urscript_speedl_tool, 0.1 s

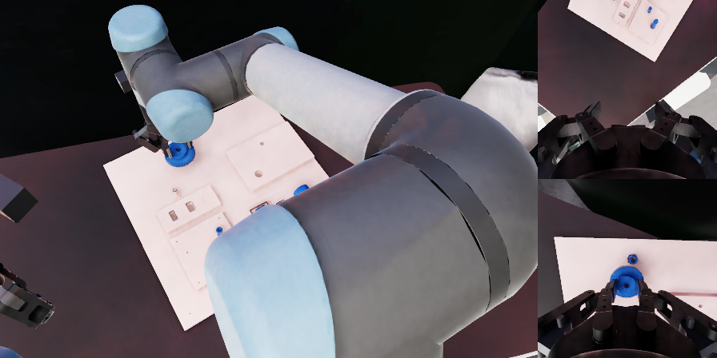R -179 686 453, 0 100 0, 84 0 55, 31. L -280 464 112, 0 100 -3, 87 -2 -49, 85. Camera 753, 0 88 48, 100 0 0

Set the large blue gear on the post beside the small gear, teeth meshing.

speedl(in_tool([0.003, 0.000, 0.010, 0.00, 0.00, 0.00]), a=5) # right
rq_move(255) # right
speedl(in_tool([0.000, 0.000, 0.000, 0.00, 0.00, 0.00]), a=5) # left
rq_move(0) # left
